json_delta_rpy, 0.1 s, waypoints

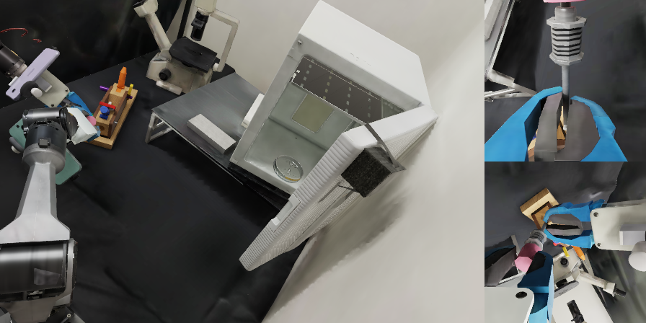R 320 -17 225, 62 44 -65, -12 87 47, 26. L 376 47 145, 40 -73 -56, -83 -3 -55, 5. Camera -174 -509 867, 74 13 -66, 47 -80 37

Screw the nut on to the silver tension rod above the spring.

{"right": {"position": {"x": 1.5, "y": 1.8, "z": -0.7}, "rotation": {"roll": 5.8, "pitch": 9.0, "yaw": -11.2}, "grip": 0.06}, "left": {"position": {"x": -2.0, "y": -2.5, "z": 1.3}, "rotation": {"roll": -0.4, "pitch": 0.1, "yaw": 0.0}, "grip": 0.00}}
